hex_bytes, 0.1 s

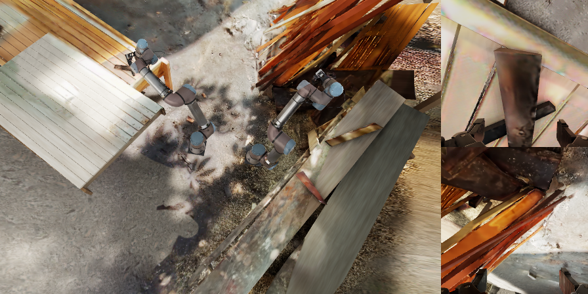R 820 1333 1083, 8 58 81, -93 34 -15, 88. L -613 1740 1424, -39 92 7, -20 -1 -98, 87. Camera 1822, 7 93 36, 100 -8 0

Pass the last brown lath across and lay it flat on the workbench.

80080080080080080000080080080080080080000A
